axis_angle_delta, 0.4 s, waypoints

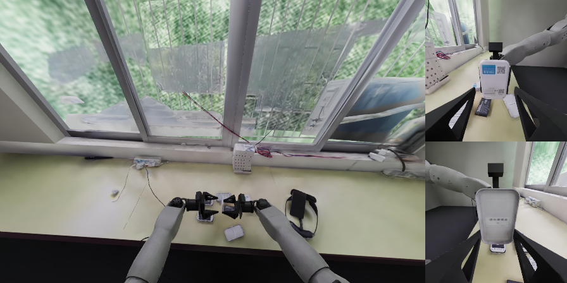R 498 1 153, 1 100 0, 100 -1 0, 59. L 497 44 179, 1 -100 0, -100 -1 0, 73. Base. Camera 156 59 905, 77 1 -64, 0 -100 0

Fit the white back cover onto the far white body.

right position: 0.0 0.0 0.0; rotation: -0.81 0.53 0.26 0.1; gripper: 4.9
left position: -0.1 -2.0 0.0; rotation: -0.43 0.04 -0.90 1.1; gripper: 7.4
